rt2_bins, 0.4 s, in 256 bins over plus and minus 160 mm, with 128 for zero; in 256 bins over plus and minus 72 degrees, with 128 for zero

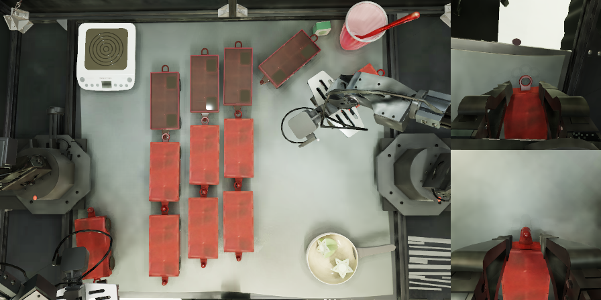R 151 -227 65, 0 1 -100, 82 57 1, 30. L -276 331 68, -2 15 -99, -13 98 15, 32. Camera 2 -6 850, 7 3 -100, 0 -100 -3

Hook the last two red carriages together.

0 128 128 118 128 128 128 115 128 131 113 128 128 128 96
